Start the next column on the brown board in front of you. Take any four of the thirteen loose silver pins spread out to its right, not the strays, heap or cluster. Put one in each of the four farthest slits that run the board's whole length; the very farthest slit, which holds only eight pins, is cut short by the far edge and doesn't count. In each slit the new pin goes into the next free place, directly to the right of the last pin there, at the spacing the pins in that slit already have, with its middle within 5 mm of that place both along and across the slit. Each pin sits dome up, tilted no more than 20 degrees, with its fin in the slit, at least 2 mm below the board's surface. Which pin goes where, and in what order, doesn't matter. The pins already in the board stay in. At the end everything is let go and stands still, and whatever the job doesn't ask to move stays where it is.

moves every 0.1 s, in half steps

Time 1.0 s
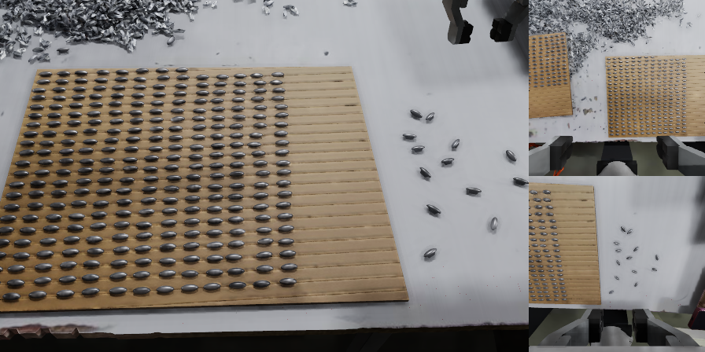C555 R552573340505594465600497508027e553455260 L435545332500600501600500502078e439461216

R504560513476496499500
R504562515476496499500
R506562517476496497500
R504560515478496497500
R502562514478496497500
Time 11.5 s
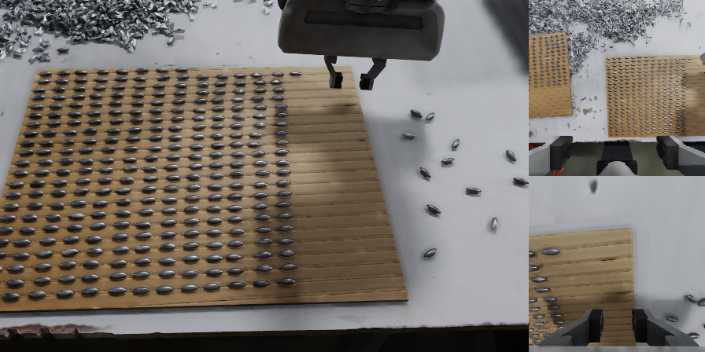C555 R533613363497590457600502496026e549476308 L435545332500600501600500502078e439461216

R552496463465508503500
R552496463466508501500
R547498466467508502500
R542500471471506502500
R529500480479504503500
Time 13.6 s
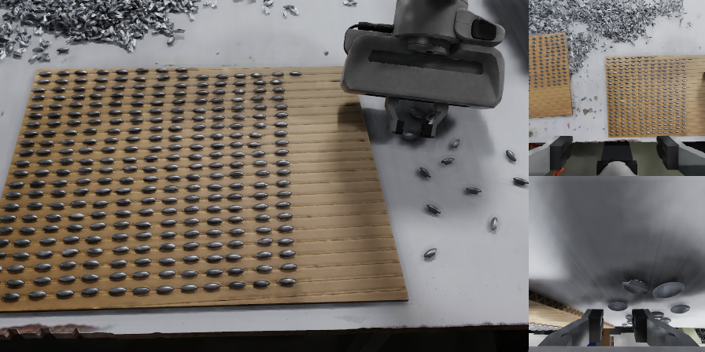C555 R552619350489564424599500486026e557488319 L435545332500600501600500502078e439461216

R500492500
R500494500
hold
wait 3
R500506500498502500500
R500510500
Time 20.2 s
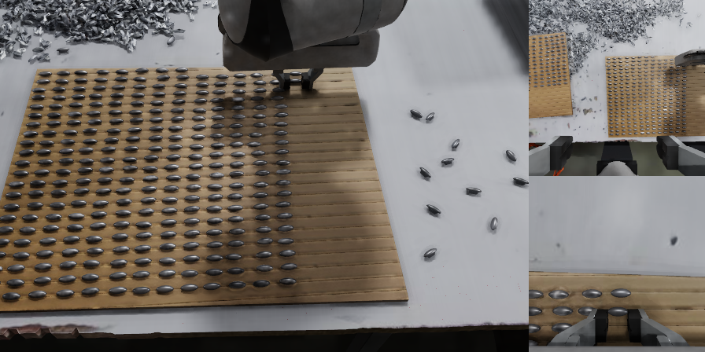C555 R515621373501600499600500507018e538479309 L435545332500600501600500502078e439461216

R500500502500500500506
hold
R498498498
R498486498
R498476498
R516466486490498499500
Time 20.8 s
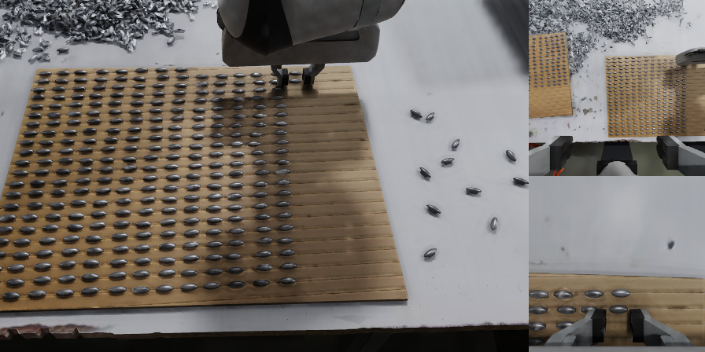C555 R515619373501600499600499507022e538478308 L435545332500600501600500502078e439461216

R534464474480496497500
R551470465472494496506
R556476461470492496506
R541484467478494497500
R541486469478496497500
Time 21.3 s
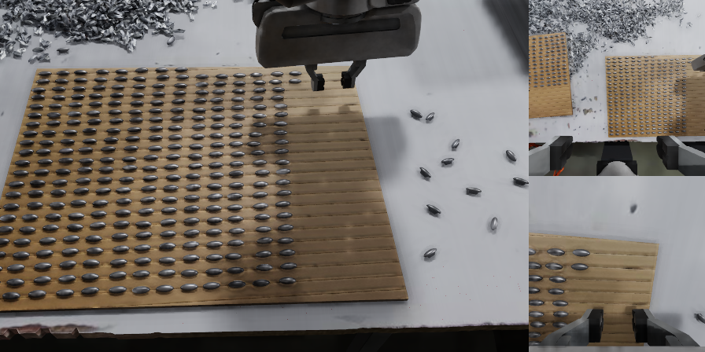C555 R527614365506597477599497513027e544473304 L435545332500600501600500502078e439461216

R550488460472494496500
R549488468476494497500
R548488472478494497500
R550490460473492494500
R545492468476494497500
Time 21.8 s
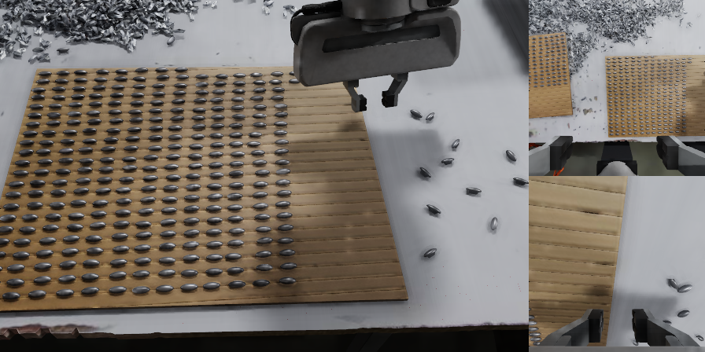C555 R540612355511589455598497519027e547473305 L435545332500600501600500502078e439461216

R548496474478496497500
R554498463472494496500
R547498468476494497500
R544500474478494497500
R545502468476494495500
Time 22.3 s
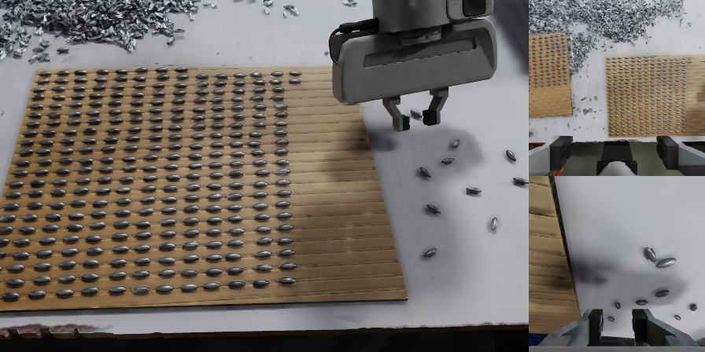C555 R553613347517577438597498524027e550476308 L435545332500600501600500502078e439461216

R545504468476494495500
R524500487488496500500
R515500490490498501500
R516502486488498498500
R523506483488498498500
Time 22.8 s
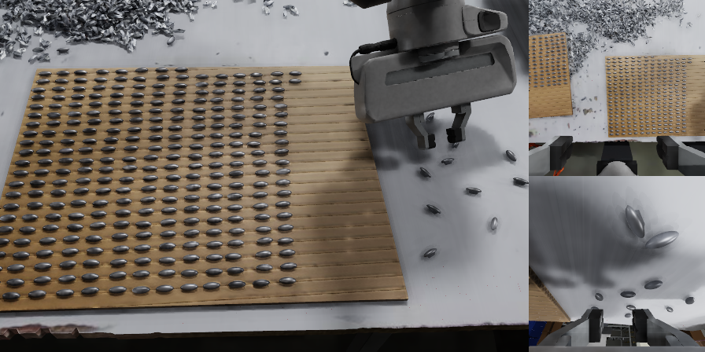C555 R559615342521567429596499527027e551480312 L435545332500600501600500502078e439461216

R517506490492498499500
R513498492492498499500
R507498495494498499500
R505502497
R507506495
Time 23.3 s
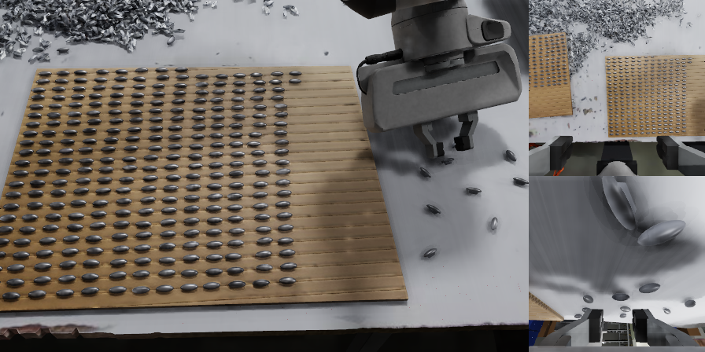C555 R562617340522564427596499528027e551482314 L435545332500600501600500502078e439461216

R507508493
R507510493498500502500
R503502496
hold
R500494500
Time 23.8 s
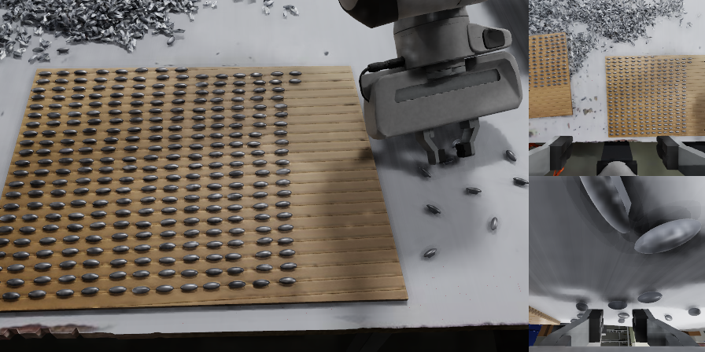C555 R563619340522564426596499528027e551483315 L435545332500600501600500502078e439461216

R500494498
R500494498
R500494498
hold
hold
hold
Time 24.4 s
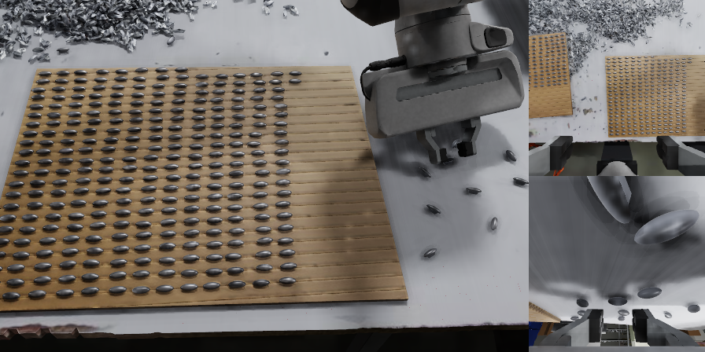C555 R563618339522564426596500528027e552483315 L435545332500600501600500502078e439461216

hold
R500506500
R500510502
R500512502
R500510502
R500506502
R500506502
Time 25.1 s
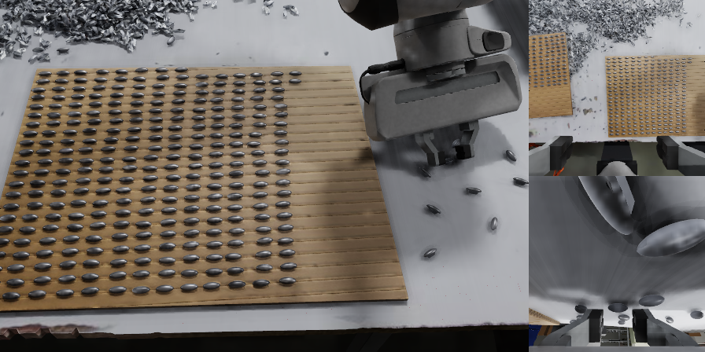C555 R563619339522564426596500529027e552483315 L435545332500600501600500502078e439461216

R500506502
R500506500
R500504500500500500495
R500504502500500500495
R500504502500500500494
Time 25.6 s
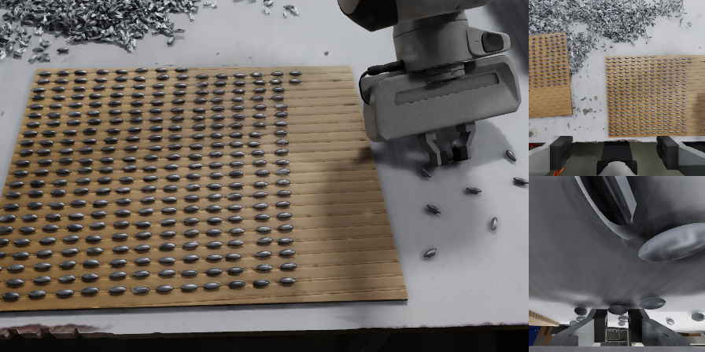C555 R563620339522564426596500529019e552484315 L435545332500600501600500502078e439461216

R500504502500500500495
R500502500500500500495
hold
R495488503
R489476507502502500500
R469466518514504502500
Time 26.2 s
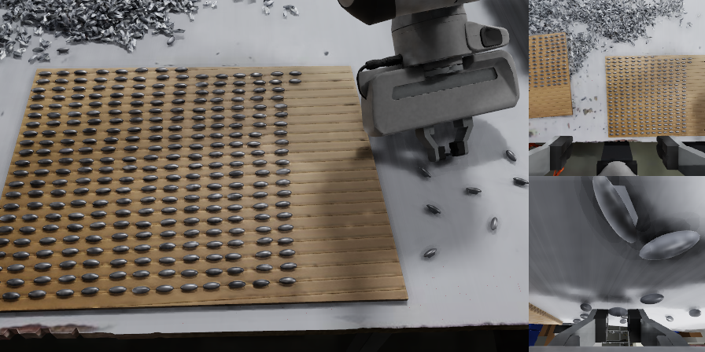C555 R561618341521565427596500527017e551482314 L435545332500600501600500502078e439461216

R454466526526506504500
R442476528534506505500
R440484528532508504500
R463494517520504505500
R463496519520504505500
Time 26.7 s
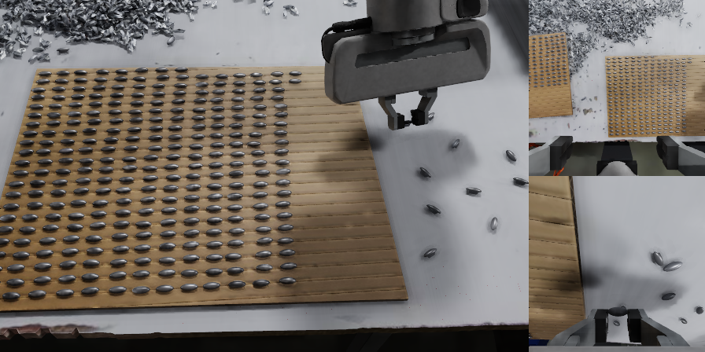C555 R548613349514582445598498522017e549474306 L435545332500600501600500502078e439461216

R452498528527508506500
R459494521522504503500
R460496515518504502500
R453502532528508504500
R461500523522504505500
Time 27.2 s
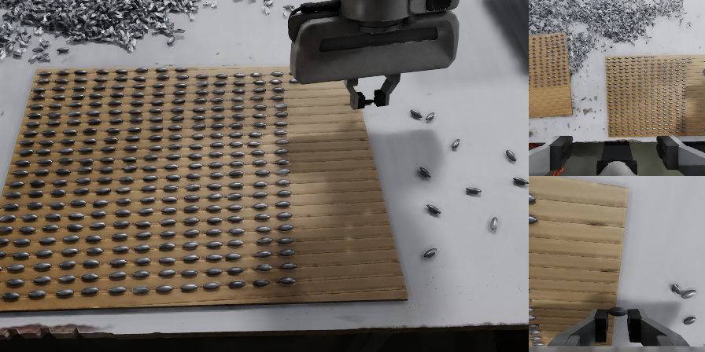C555 R536613357508593464599497516017e547472304 L435545332500600501600500502078e439461216

R460500513520504503500
R454502530525508505500
R461502523522504505500
R462508513518504502500
R464508525522506503500
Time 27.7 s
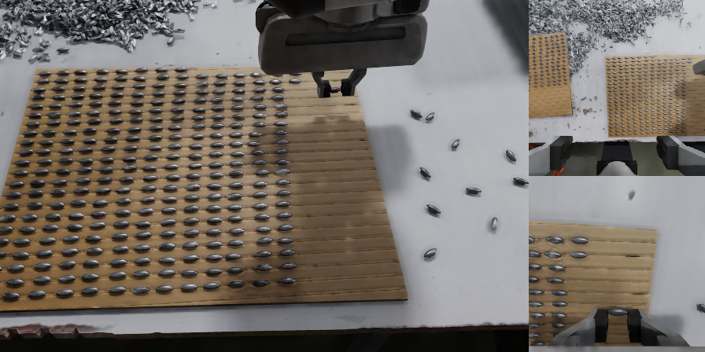C555 R526614363503598483599499510017e544472303 L435545332500600501600500502078e439461216

R460510525522504503500
R468512514516502502500
R480510515514502502500
R484510512512502500500
R485508508508502499500
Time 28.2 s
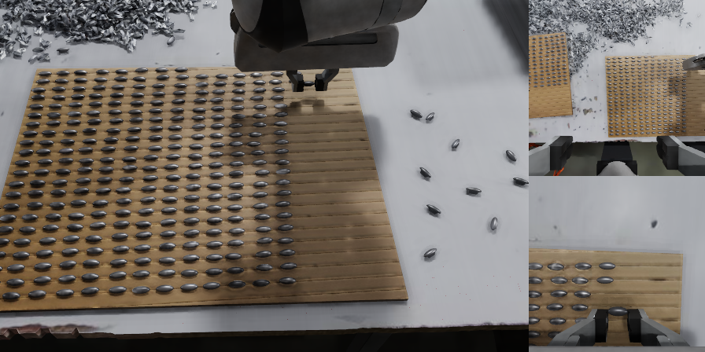C555 R518617368501600497600500508017e541474305 L435545332500600501600500502078e439461216

R487506506506502501500
R495502505
R497506506
R493510505502500498500
R491512505
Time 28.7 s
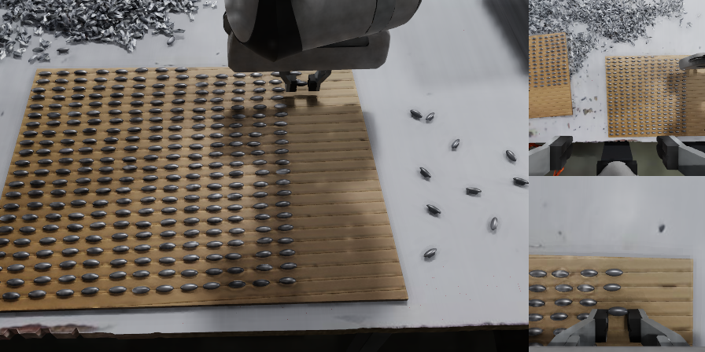C555 R516618369500600499600500507017e539476306 L435545332500600501600500502078e439461216

R494510503
R500504502
hold
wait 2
R498504502
R498508502
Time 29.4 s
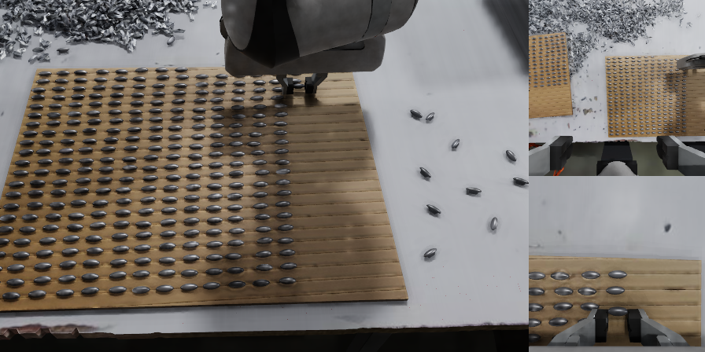C555 R516620369501600499600499507017e538477307 L435545332500600501600500502078e439461216

R498510502
R500508502
R500504502
R500502502
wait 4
R500500500502500502506
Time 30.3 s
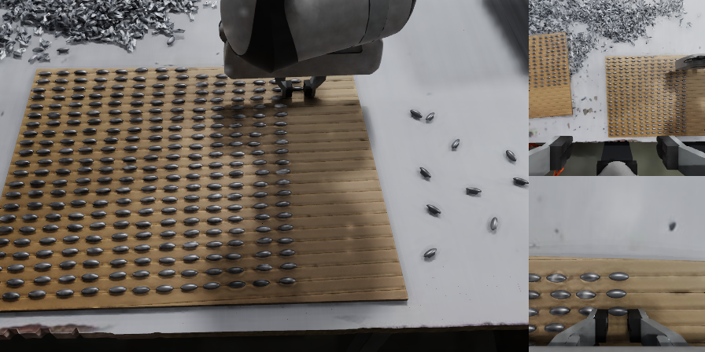C555 R515621369501600500600499507018e538478308 L435545332500600501600500502078e439461216

R500500500502500502506
hold
R502498498
R502486498
R502476498
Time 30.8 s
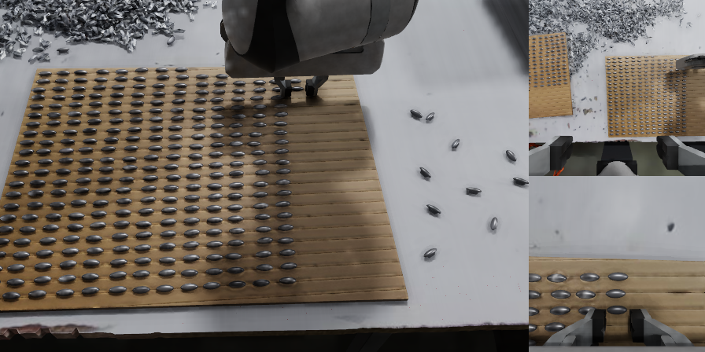C555 R516620370500600500600500507022e539477307 L435545332500600501600500502078e439461216

R514466488492502501500
R523468477484504502500
R543474467477506503506
R552480463475508503506
R537486469482506502500
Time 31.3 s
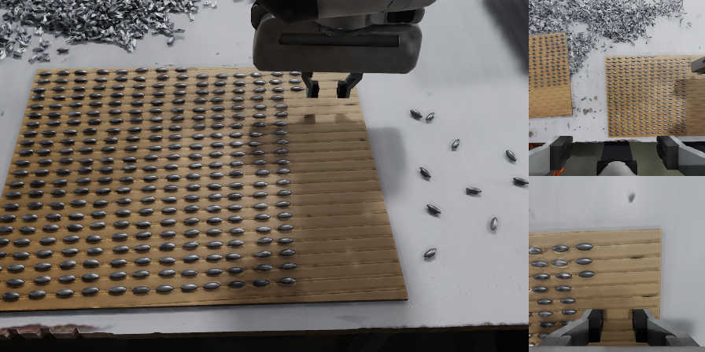C555 R526614362499598483600502501027e545472303 L435545332500600501600500502078e439461216

R534488472483504504500
R539490463477506503500
R547490464479506503500
R546488470482506502500
R544492462477508503500
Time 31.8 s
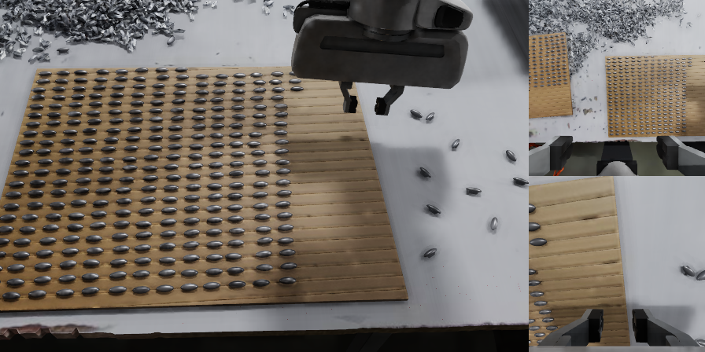C555 R537613352495593464600503495027e551470301 L435545332500600501600500502078e439461216

R543492465479506503500
R548492470479506503500
R547494464476508501500
R541496469480506501500
R546502472482506502500
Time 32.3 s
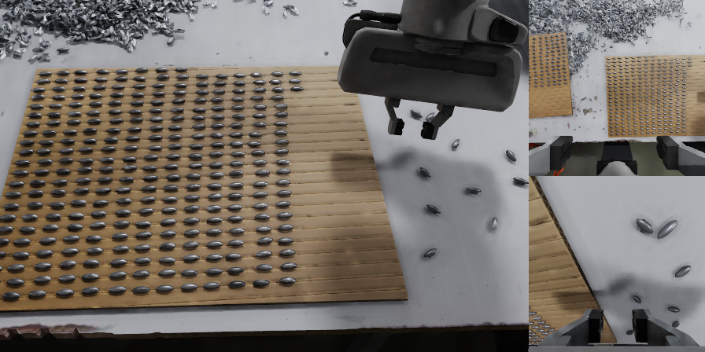C555 R549612342490584446599503487027e556471302 L435545332500600501600500502078e439461216

R549504464478506501500
R546502470480506501500
R544504476479506503500
R538504473480504501500
R538508475482504502500
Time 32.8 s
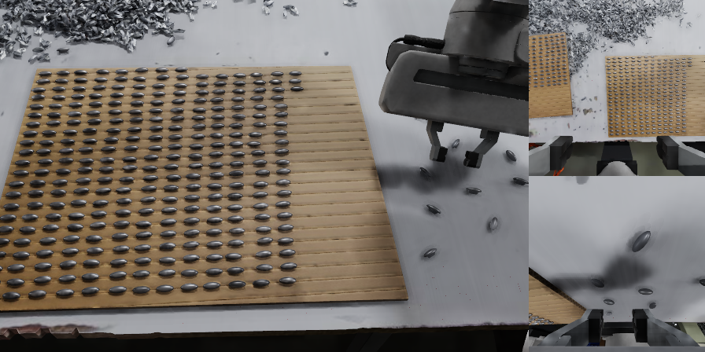C555 R561613333485571431598502481027e560474306 L435545332500600501600500502078e439461216

R522506489492502501500
R515504492494502501500
R515506490492502499500
R520510489490502499500
R517508494494502499500
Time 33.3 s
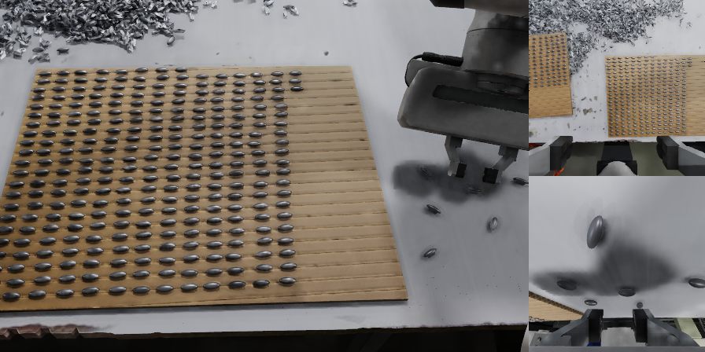C555 R566616329483565426598500478027e563477309 L435545332500600501600500502078e439461216

R511504495496502499500
R506500497
R504506499
R504510499
R506514499
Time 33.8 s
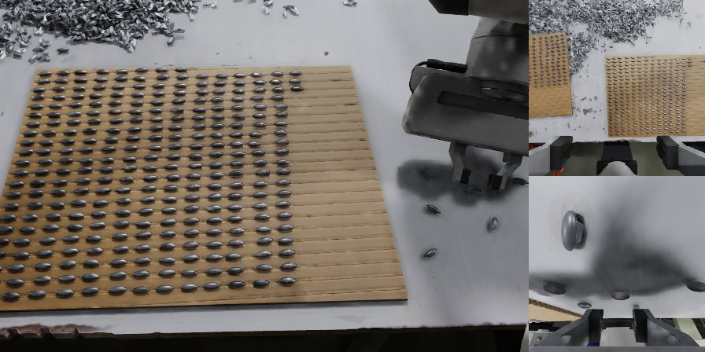C555 R567617328482564425597500477027e563479310 L435545332500600501600500502078e439461216

R506510499
R504504501
hold
hold
hold
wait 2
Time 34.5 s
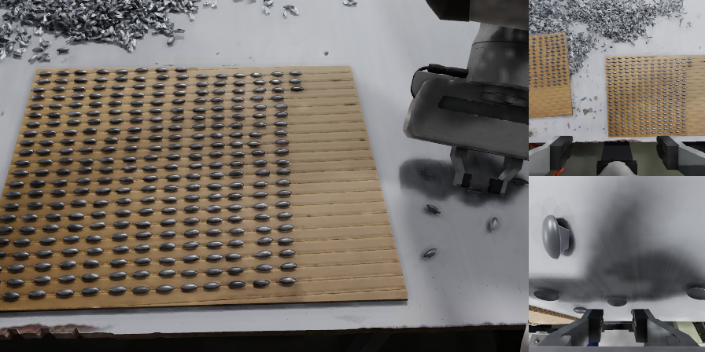C555 R568618328483564425597500477027e564479311 L435545332500600501600500502078e439461216

hold
R500504502498498500500
R498510502
R498512502
R500508500
R500504500
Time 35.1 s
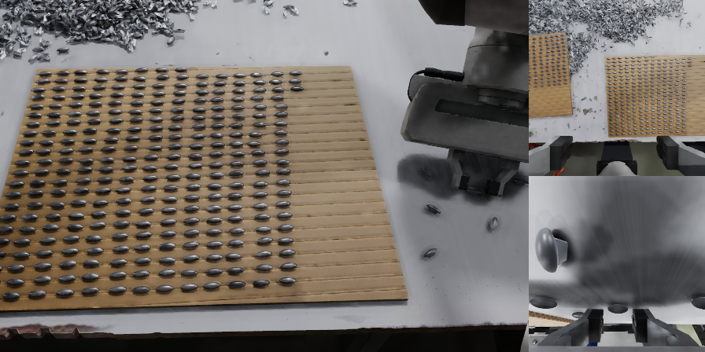C555 R568620328484563424598500479027e564481312 L435545332500600501600500502078e439461216

hold
R500504500
R500504500
R500504500500500500495
R500504500500500500495
R500504500500500500494
R500502500500500500495
R500500502500500500495
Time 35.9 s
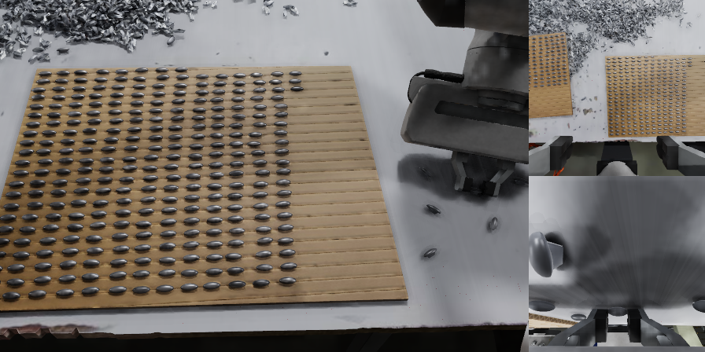C555 R568620328484563424598500479017e564481312 L435545332500600501600500502078e439461216

hold
R493488505
R487476508
R465466523512496500500
R449468533524492499500
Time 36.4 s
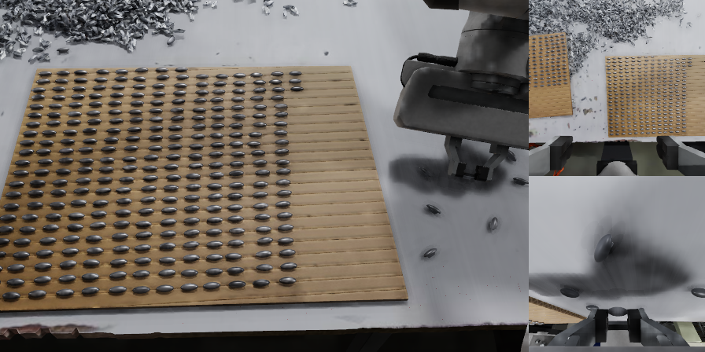C555 R563616332485568428598501481017e562478309 L435545332500600501600500502078e439461216

R459480519520494499500
R464490515518496498500
R459496531524496499500
R452490530523494497500
R446490525523492497500
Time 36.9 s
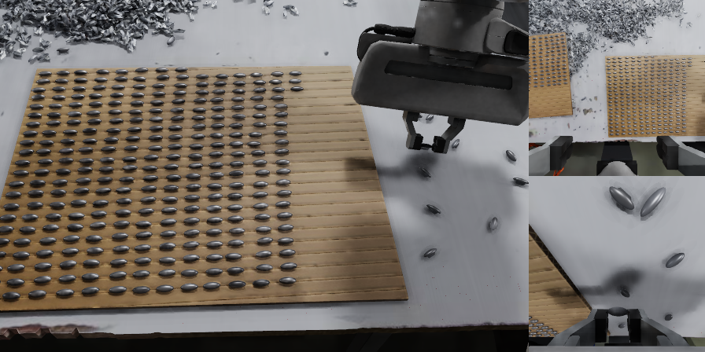C555 R551613340491581442599503488017e556472303 L435545332500600501600500502078e439461216

R449496533527492498500
R456498530522496499500
R452496526522494499500
R451500534527492498500
R454500528525494497500
